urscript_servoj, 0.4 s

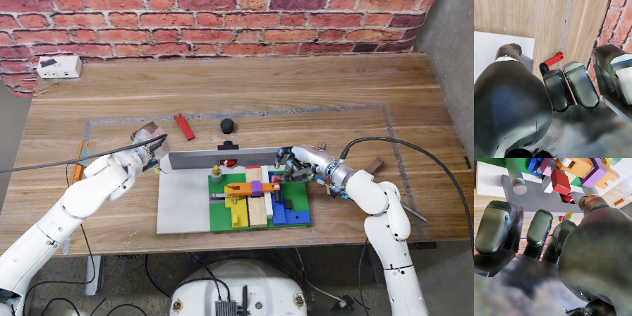R joints -65 -25 4 -118 -22 3 42, 486 -114 157, -2 86 -51, -100 -4 -3, 16, tips 43 -147 237, 44 -171 236, 32 -140 150, 53 -143 142, 67 -149 120. L joints 41 64 22 -129 54 -7 -51, 533 227 184, 22 29 -93, 88 -47 6, 39, tips -9 142 239, -8 191 237, 4 149 142, 22 154 132, 41 162 118. Camera 0 22 1123, 48 -2 -88, -5 -100 0
servoj([-1.1428, -0.4438, 0.0735, -2.0536, -0.3796, 0.0439, 0.7314]) # right
rq_move(212) # right
set_thumb([0.043, -0.147, 0.237]) # right
set_index([0.044, -0.171, 0.236]) # right
set_middle([0.032, -0.140, 0.150]) # right
set_ring([0.053, -0.143, 0.142]) # right
set_little([0.067, -0.149, 0.120]) # right
servoj([0.7141, 1.1174, 0.3854, -2.2524, 0.9412, -0.1295, -0.8855]) # left
rq_move(152) # left
set_thumb([-0.009, 0.142, 0.239]) # left
set_index([-0.008, 0.191, 0.237]) # left
set_middle([0.004, 0.149, 0.142]) # left
set_ring([0.022, 0.154, 0.132]) # left
set_little([0.041, 0.162, 0.118]) # left

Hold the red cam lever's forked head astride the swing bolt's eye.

rq_move(205) # right
set_index([0.044, -0.170, 0.236]) # right
servoj([0.5404, 1.0083, 0.5568, -2.0952, 1.0845, -0.3276, -0.7758]) # left
rq_move(146) # left
set_ring([0.022, 0.153, 0.132]) # left
